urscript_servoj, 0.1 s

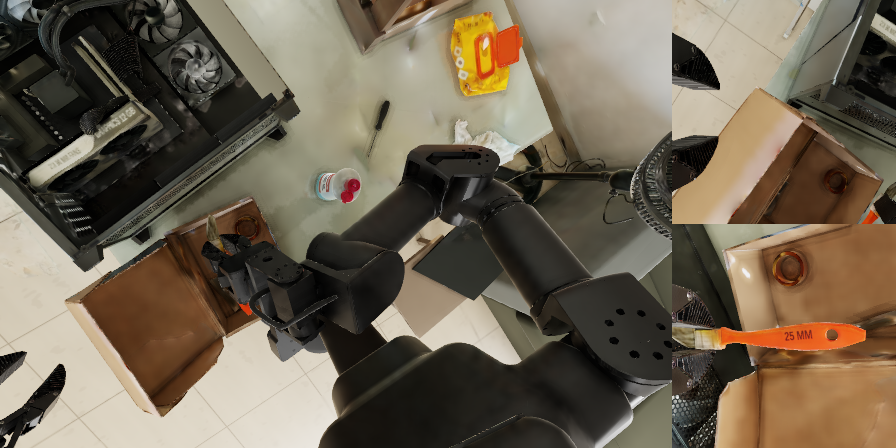R joints -42 -17 74 -127 67 7 95, 304 121 247, 36 31 -88, 11 92 37, 19. L joints -87 110 -79 -139 36 56 -63, 289 408 325, 16 -25 -96, -85 -53 0, 42. Camera 361 21 870, -20 -15 -97, -48 -85 24
servoj([-0.7333, -0.2971, 1.2839, -2.2105, 1.1679, 0.1185, 1.6594]) # right
rq_move(210) # right
servoj([-1.5137, 1.9283, -1.3780, -2.4197, 0.6197, 0.9810, -1.0948]) # left
rq_move(153) # left

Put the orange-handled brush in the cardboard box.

servoj([-0.7845, -0.1893, 1.4664, -1.9943, 1.1564, 0.1189, 1.6219]) # right
rq_move(255) # right
